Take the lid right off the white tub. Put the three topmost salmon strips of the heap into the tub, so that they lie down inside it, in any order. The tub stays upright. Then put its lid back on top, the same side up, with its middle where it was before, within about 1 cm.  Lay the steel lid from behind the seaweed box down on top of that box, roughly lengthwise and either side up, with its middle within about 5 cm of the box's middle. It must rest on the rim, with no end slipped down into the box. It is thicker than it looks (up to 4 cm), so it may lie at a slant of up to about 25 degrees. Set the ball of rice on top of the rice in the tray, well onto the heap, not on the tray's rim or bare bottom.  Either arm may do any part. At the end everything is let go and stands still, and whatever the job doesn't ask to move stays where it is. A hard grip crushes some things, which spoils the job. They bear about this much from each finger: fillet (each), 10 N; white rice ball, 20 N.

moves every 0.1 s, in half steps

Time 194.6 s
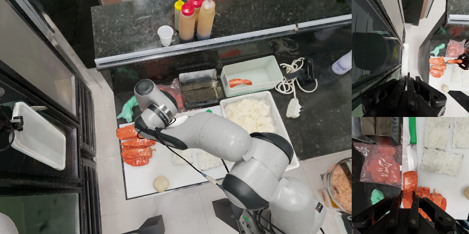C571 R469757335500600500525500403033e553643261 L363676298497599515597499524005e440616194

R579454535
R617436549
R646424556
R667424556
R674428552496502499500
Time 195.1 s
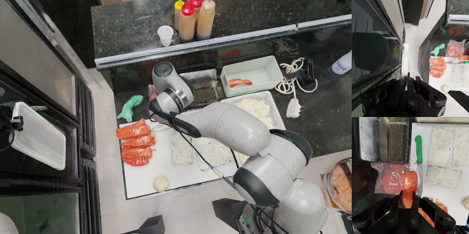C571 R490747350500600501525501403033e562638263 L363676298497599515597499524005e440616194

R676440546
R673450543
R672464541
R671472543
R671482543497502501500
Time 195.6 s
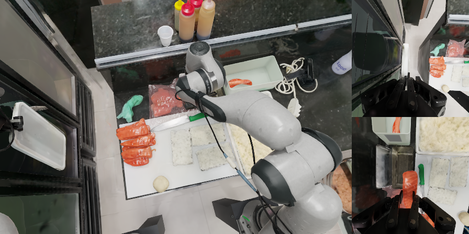C571 R519740364501600501524501403033e572633263 L363676298497599515597499524005e440616194

R671488543
R669494544
R666496545
R664498547
R660500550
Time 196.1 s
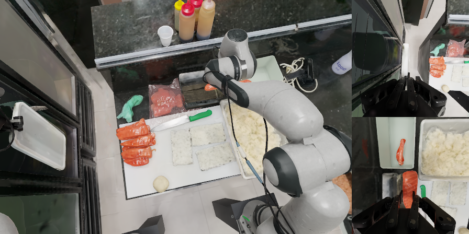C571 R555739378501600501523501403033e582632267 L363676298497599515597499524005e440616194

R658502558
R658504566
R656508572496502501500
R657510576
R655512580
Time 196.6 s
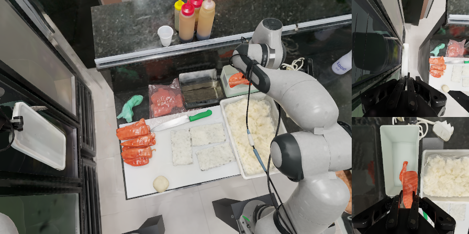C571 R586738390501600501522500403033e590637274 L363676298497599515597499524005e440616194

R657512582
R653512581
R651512580
R625524570
R601536561
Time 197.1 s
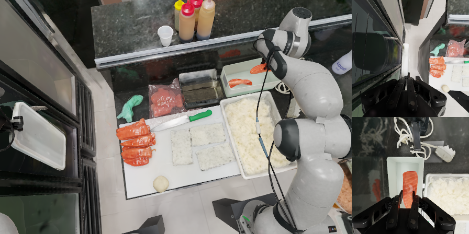C571 R614740402501600500522500403033e598648284 L363676298497599515597499524005e440616194

R560546542
R532548527
R512534514
R506516508
R506504506
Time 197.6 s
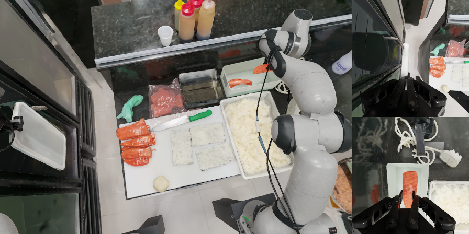C571 R619747406501600499523499403033e601656289 L363676298497599515597499524005e440616194

R507498504
R506498500
R507500498
R507502498
R505502497
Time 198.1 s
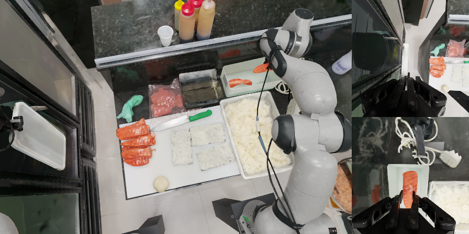C571 R620746407501600499523499403033e601656290 L363676298497599515597499524005e440616194

hold
hold
hold
hold
hold
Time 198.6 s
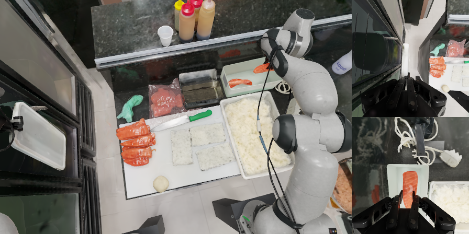C571 R620747407500600499522499403033e602656290 L363676298497599515597499524005e440616194

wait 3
R502512501
R499524502500502500500
R499554502
R499580504
R498610508
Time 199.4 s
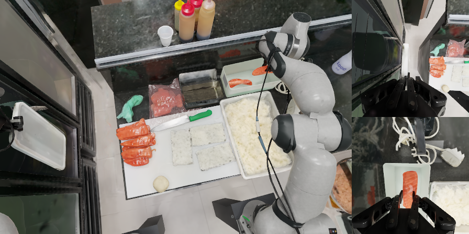C571 R620753406500600498522498403033e602659291 L363676298497599515597499524005e440616194

R500630508
R500624506
R501610504
R501580504
R500556506506502500500
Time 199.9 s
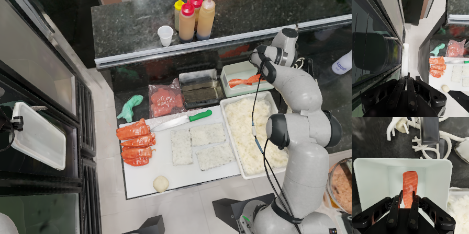C571 R620774406500600497522497403033e602668295 L363676298497599515597499524005e440616194

R498538506506502500500
R498528506
R496518505
R497512503
R499506504504502501511
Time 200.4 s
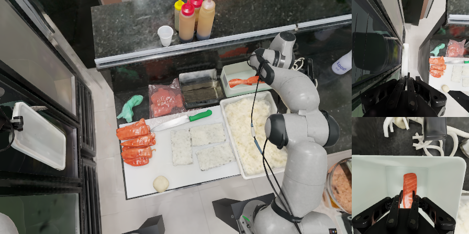C571 R620779406500600498522498402034e602670296 L363676298497599515597499524005e440616194

R499506504504502501511
R499506504504502501508
R499504504
R499504504
R498504499
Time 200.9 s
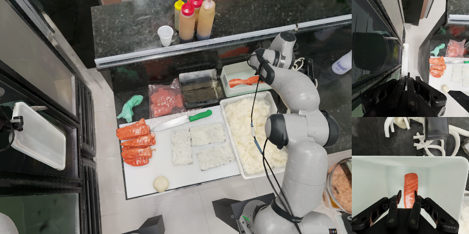C571 R620779407500600499521499402044e602670296 L363676298497599515597499524005e440616194

R499504497
R499502497
hold
hold
hold
R499496497
R499496497
R501496498
R501496498
R501496498
R501498498
R501496498
R501498498
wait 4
R499486497
R501472498
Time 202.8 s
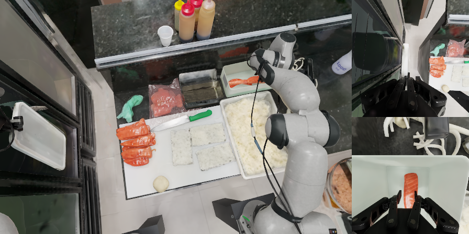C571 R619779407500600500521500402044e602669295 L363676298497599515597499524005e440616194

R501434498
R499400496
R500360492
R502330488
R494334479497500497540
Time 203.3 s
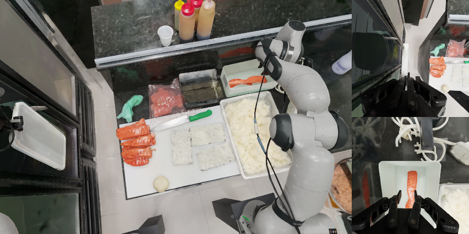C571 R618758408498600501521502402045e602660292 L363676298497599515597499524005e440616194

R487350473495500496540
R456400446495500494540
R425442424495500494532
R392478397494500494522
R373494383496500492513
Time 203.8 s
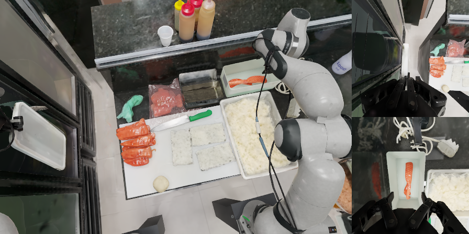C571 R605740400497600500521500402088e597645282 L363676298497599515597499524005e440616194

R366498372498500493500
R368496367500498494500
R370492365
R371490368
R372490372
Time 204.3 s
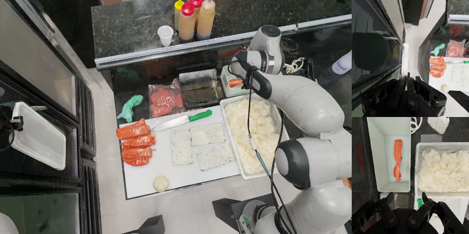C571 R576740377498600498521498402089e589631266 L363676298497599515597499524005e440616194

R373490377504500495500
R374490381504500495500
R372490385506498495500
R377492384505494497500
R379496385505488497500
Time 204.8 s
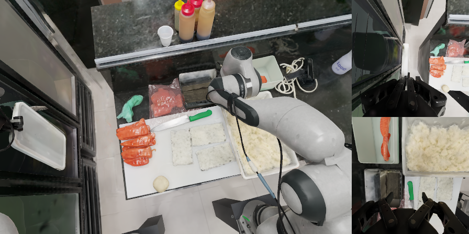C571 R551739356499600497523498403089e585623252 L363676298497599515597499524005e440616194

R384498382505482497500
R388502381507476498500
R392504376507468498500
R395508373507462498500
R400510370507454498500
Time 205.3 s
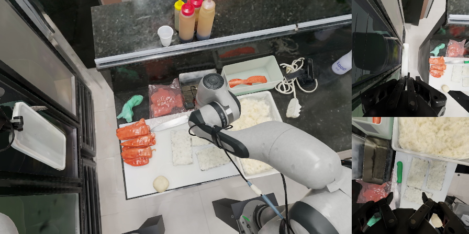C571 R525741327500600497541498409089e584619240 L363676298497599515597499524005e440616194

R402512369506448500500
R407516368506438500500
R409518367506432500500
R412520366504428501500
R410520365504426501500
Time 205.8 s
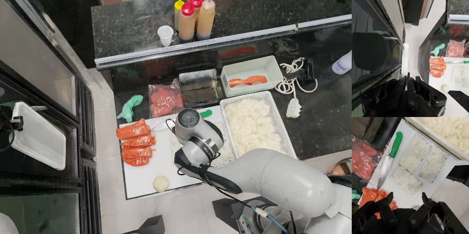C571 R507746297501600498573498431089e583617231 L363676298497599515597499524005e440616194

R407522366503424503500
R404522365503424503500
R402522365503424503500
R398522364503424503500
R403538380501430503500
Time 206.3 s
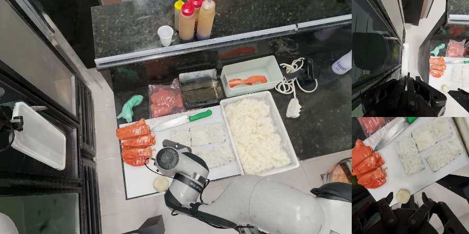C571 R492751267501600500596498471089e580617227 L363676298497599515597499524005e440616194

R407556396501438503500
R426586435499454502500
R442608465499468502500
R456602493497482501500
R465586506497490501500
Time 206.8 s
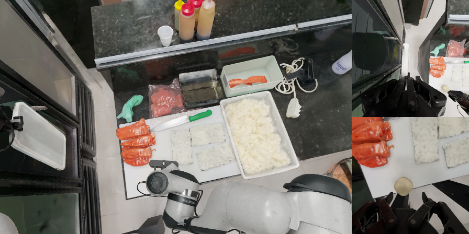C571 R485764254501600501600499494089e571620231 L363676298497599515597499524005e440616194

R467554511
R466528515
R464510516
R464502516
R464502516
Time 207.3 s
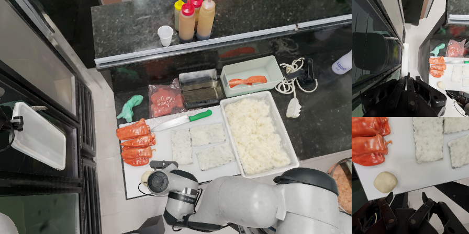C571 R484769254501600500600499496089e567622234 L363676298497599515597499524005e440616194

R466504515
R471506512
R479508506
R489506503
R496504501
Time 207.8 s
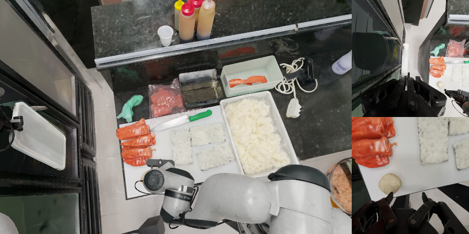C571 R480770255500600500600500496089e565623236 L363676298497599515597499524005e440616194

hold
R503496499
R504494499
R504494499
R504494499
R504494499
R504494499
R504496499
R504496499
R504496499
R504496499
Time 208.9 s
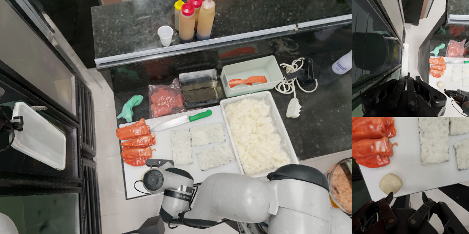C571 R480770256500600500600500496089e564624236 L363676298497599515597499524005e440616194

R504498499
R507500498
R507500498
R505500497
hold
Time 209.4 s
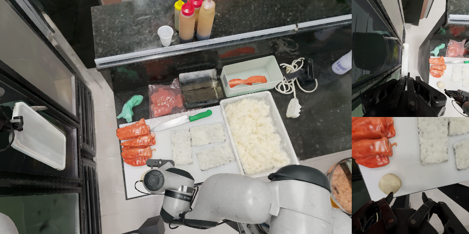C571 R481770256500600500600500496089e565623236 L363676298497599515597499524005e440616194

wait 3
R484500505498496499500
R468500509498492499500
R430500522498484499500
R398504533498476499500
R393510534498476499500
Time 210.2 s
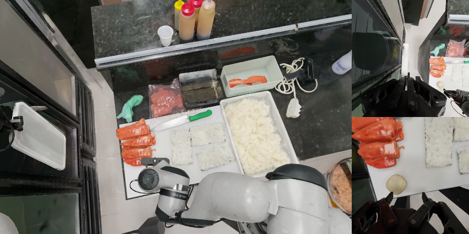C571 R474767258499600502600501501089e563624237 L363676298497599515597499524005e440616194

R403520530496478499500
R433526521497484497500
R457526516497488497500
R474524511497492497500
R482518509497494497500
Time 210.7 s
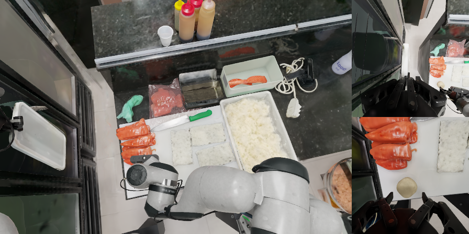C571 R465768260499600501600501507089e557629241 L363676298497599515597499524005e440616194

R485516508497494497500
R485514508499494497500
R487514508
R490512505
R494508505
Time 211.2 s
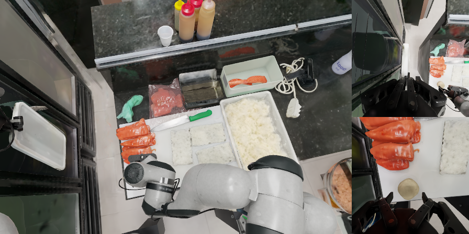C571 R464770261500600500600499509089e555630242 L363676298497599515597499524005e440616194

R497502503
R500498500
R502496501
R504496499
R504496499
R504496499
R504496499
R504496499
R504496499
R504496499
R506506500500502500500
R506518500500506500500
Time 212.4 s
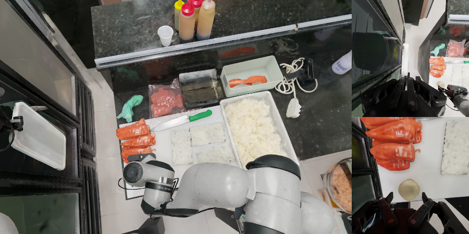C571 R463770261501600500600499510089e554631243 L363676298497599515597499524005e440616194

R507538498
R505556497499506502500
R499562496
R494564494499504504500
R489548495
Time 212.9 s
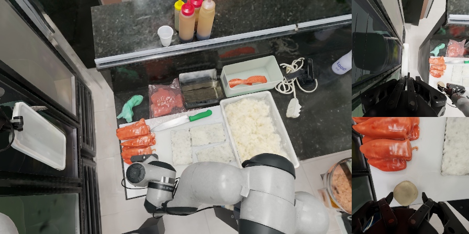C571 R466777262502600500600498509089e552633244 L363676298497599515597499524005e440616194

R487532496499504504500
R484520497499504504480
R484514499499504504480
R486514498499504504484
R490516499499504504494
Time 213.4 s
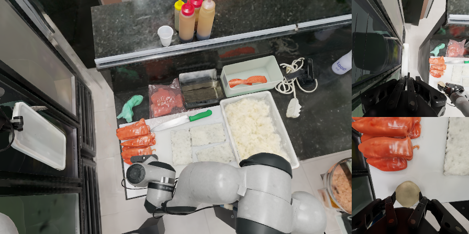C571 R465778261502600500600498508069e551634244 L363676298497599515597499524005e440616194

R492518498
R492516498
R492512498
R492508498
R494504498
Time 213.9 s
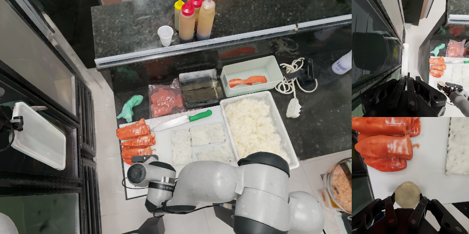C571 R465780261501600500600499507069e550635245 L363676298497599515597499524005e440616194

R494500498
R494498498
R494480498
R496464499
R496426499
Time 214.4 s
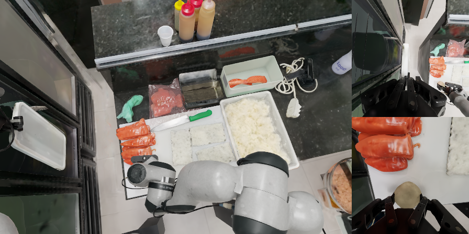C571 R464780261500600500600500507069e550635245 L363676298497599515597499524005e440616194

R498390499
R508380500
R521384500
R528414498500498494500
R531442495498498493500
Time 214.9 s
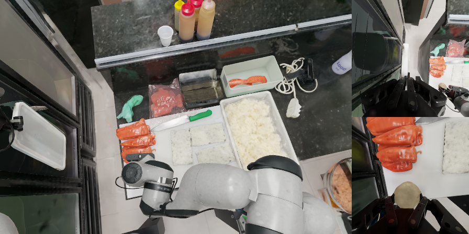C571 R460767262497600501600502505069e555630242 L363676298497599515597499524005e440616194

R533464494498496493500
R533474494496496492500
R533476496496496492500
R531476495497496495500
R526476496
